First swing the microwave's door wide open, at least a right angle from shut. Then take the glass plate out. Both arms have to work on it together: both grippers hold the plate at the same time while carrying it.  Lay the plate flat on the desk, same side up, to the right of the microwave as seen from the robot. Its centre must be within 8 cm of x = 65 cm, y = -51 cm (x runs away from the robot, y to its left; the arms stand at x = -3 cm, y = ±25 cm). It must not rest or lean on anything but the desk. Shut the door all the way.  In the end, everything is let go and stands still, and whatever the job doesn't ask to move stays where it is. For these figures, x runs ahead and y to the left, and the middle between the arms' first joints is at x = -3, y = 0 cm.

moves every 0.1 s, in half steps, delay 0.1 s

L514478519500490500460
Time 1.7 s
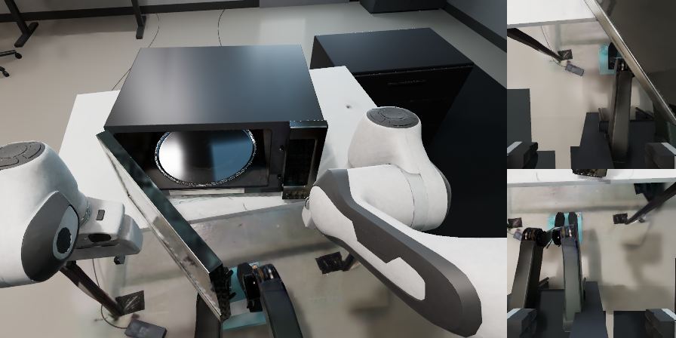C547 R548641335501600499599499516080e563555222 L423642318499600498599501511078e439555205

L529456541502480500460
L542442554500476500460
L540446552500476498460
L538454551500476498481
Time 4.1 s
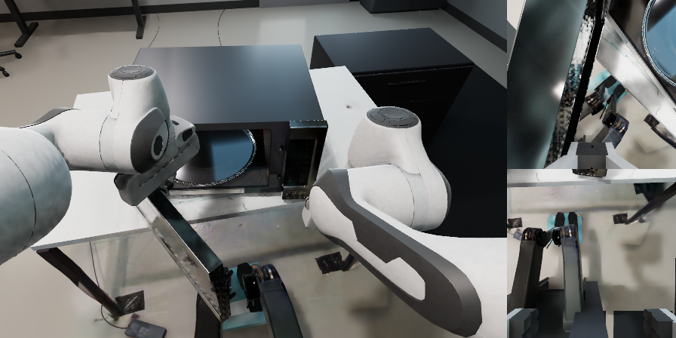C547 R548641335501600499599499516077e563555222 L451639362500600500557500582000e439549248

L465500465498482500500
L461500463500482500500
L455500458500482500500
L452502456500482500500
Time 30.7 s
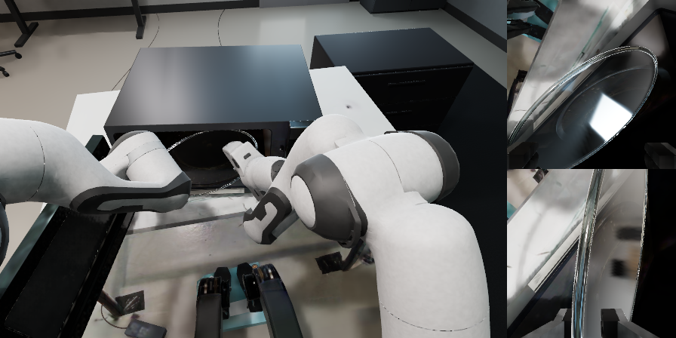C547 R488680410460567563446427542014e538577314 L441666394529569567431467564077e415566283

R505466468500498500490 L490490451503506512500
R503450462e523454462 L483488436507506515500
R503444462498500502490e526452456 L489484439509506513500
R502444472500502502490 L492488449511506509500
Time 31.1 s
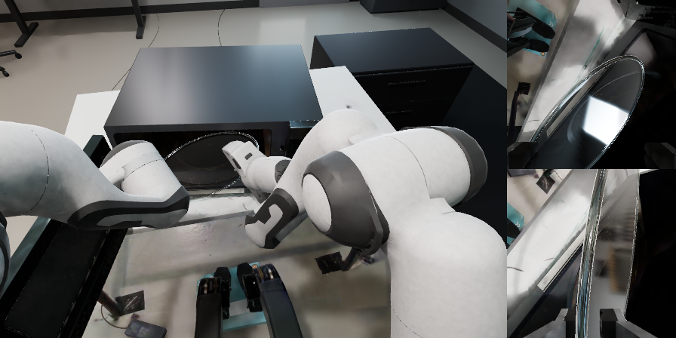C547 R488673404459567562445428542012e540571308 L440664383525569568437458566077e423558274

R502444476500504502490 L490492453511506509500
R500446476 L489492459515506507500
R498444474502504502490 L491492461516506505500
R498446476 L491494467518506502500
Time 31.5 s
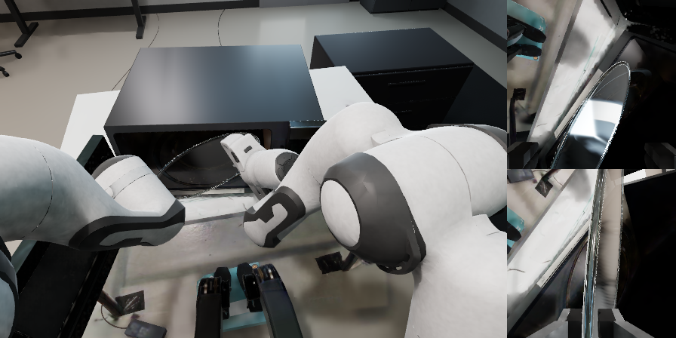C547 R488664400460567562447428544010e543564301 L438662375524565572443449565077e430553265

R496448476502504502490 L489496469520506502500
R496448478 L490498473522506500500
R496446480502504502491 L492498475520504498500
R499466486 L495498486512502499500
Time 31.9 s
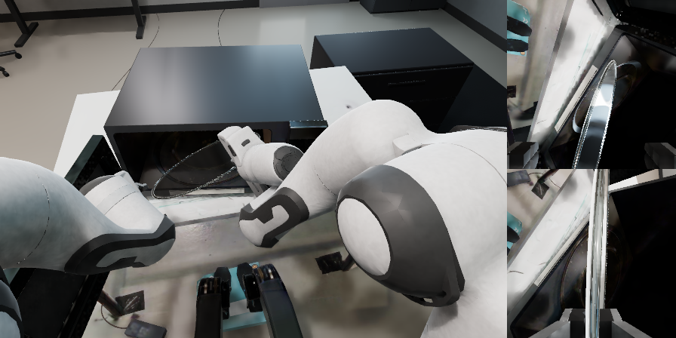C547 R487653395461566564449427545007e544558292 L436661368527554580447439559077e436551257

R499472488 L493496487512502501500
R499472490 L497496490514504499500
R497464488 L493498483514504497500
R497474490 L495500488508502499500
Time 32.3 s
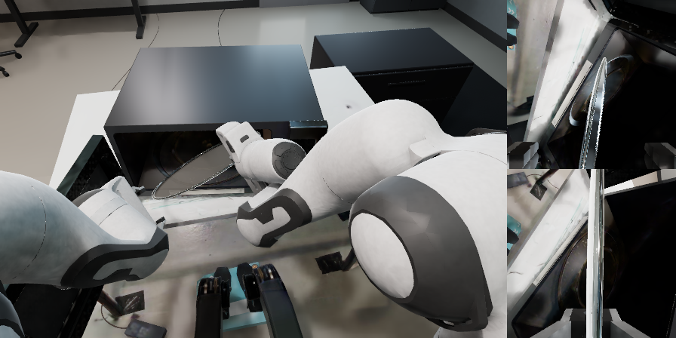C547 R486648392461566564449426545006e546556287 L435660366529547584448434555077e437550254

R499484494502502502493 L497496490510502501500
R498486496 L497496488514502501500
R499480494 L494500481514504499500
R500484496 L493498483512504499500
